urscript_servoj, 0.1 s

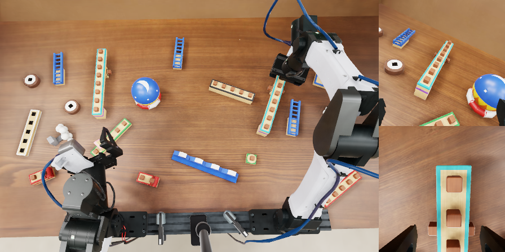R joints -4 122 96 -52 3 18, 456 -293 72, 20 -7 -98, -38 -92 -1, 55. L joints -6 2 6 -18 -20 -23, 226 285 168, 94 24 -23, 31 -90 32, 92. Camera 61 29 780, 30 -1 -95, -2 -100 0
servoj([-0.0716, 2.1366, 1.6792, -0.9041, 0.0473, 0.3146]) # right
rq_move(102) # right
servoj([-0.1006, 0.0268, 0.0966, -0.3201, -0.3451, -0.4009]) # left
rq_move(0) # left

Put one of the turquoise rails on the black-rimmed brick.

servoj([-0.0757, 2.1820, 1.6382, -0.8714, 0.0497, 0.3095]) # right
rq_move(103) # right
